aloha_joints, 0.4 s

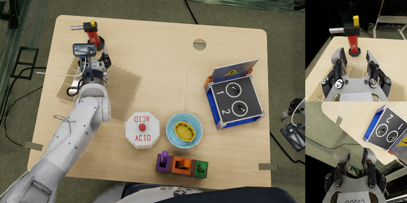R joints 57 -55 -92 -104 -81 -35 -36, 357 -328 171, -8 23 -97, 75 66 10, 36. L joints 79 -67 -58 -79 57 31 -1, 584 284 85, 96 15 -23, 15 -99 -1, 60. Camera 125 50 1030, 29 2 -96, 8 -100 0
[1.379, -1.175, -1.020, -1.384, 0.987, 0.543, -0.020, 0.47, 0.989, -0.961, -1.612, -1.809, -1.407, -0.608, -0.635, 0.28]

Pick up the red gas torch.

[1.356, -1.204, -1.039, -1.315, 0.974, 0.527, 0.031, 0.48, 0.989, -0.961, -1.612, -1.809, -1.407, -0.608, -0.635, 0.29]
